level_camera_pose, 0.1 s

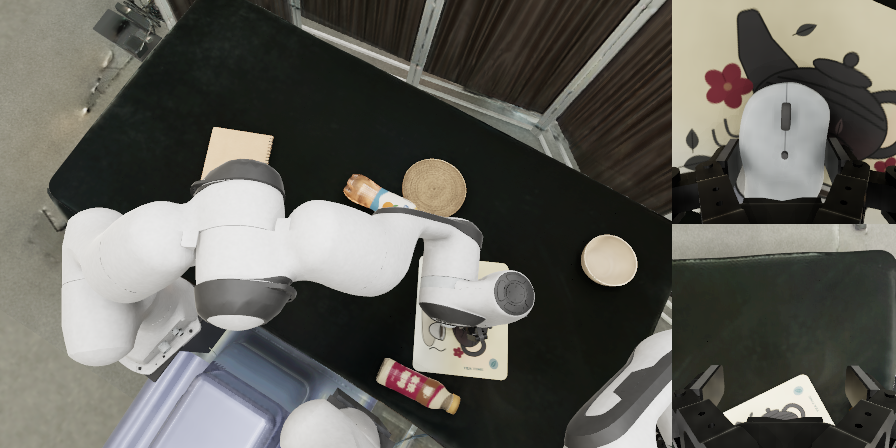R 504 831 -67, 0 100 -1, -57 -1 -82, 85. L 279 1089 110, -1 100 2, 26 2 -96, 57. Camera 1124, 0 96 28, 100 0 0
R626708233500600499443499418085 L570772277499600502526502404057

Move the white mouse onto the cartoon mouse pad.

L572775276500600500526500403017
